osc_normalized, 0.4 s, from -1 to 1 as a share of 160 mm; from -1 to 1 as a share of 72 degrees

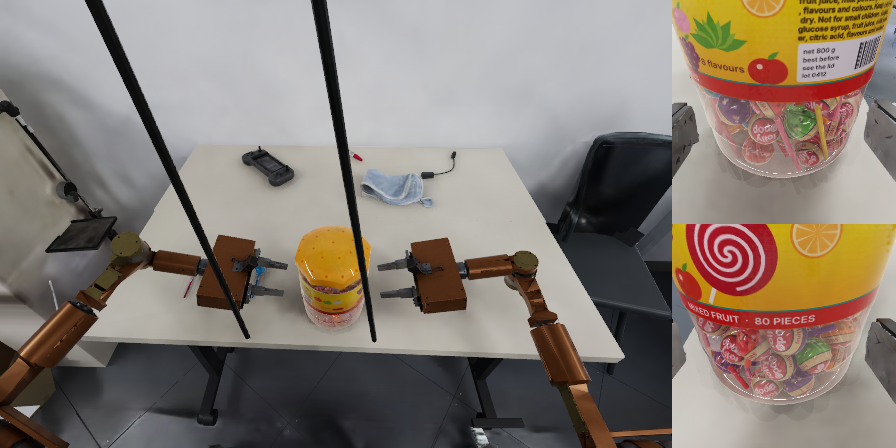R 528 -108 101, 2 97 -24, 100 -2 -1, 62. L 532 122 102, -1 -97 -25, -100 1 0, 60. Base. Camera 121 0 679, 71 0 -70, 0 -100 0

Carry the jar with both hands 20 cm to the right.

[-0.005, 0.071, 0.040, 0.001, 0.004, 0.005, -0.44, -0.002, -0.080, 0.048, -0.001, 0.006, -0.003, -0.43, 0.000, 0.000, 0.000]
